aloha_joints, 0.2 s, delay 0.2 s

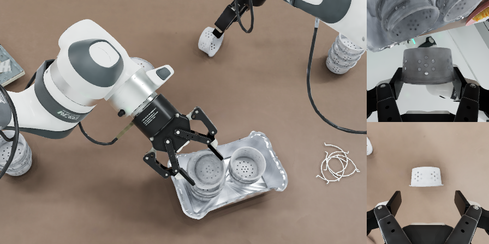R joints 4 39 16 -75 9 118 -41, 698 -128 85, -4 32 -95, 81 -54 -22, 88. L joints 9 18 -52 -124 -62 117 -19, 308 -82 132, -55 -74 -39, 56 -67 48, 68. Camera 2 -2 867, 48 -4 -88, 4 -100 7
[0.150, 0.309, -0.907, -2.160, -1.080, 2.035, -0.338, 0.77, 0.073, 0.688, 0.284, -1.310, 0.150, 2.055, -0.714, 1.00]

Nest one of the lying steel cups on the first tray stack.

[0.121, 0.378, -0.897, -2.135, -1.092, 2.091, -0.317, 0.31, 0.074, 0.695, 0.295, -1.305, 0.142, 2.064, -0.715, 1.00]
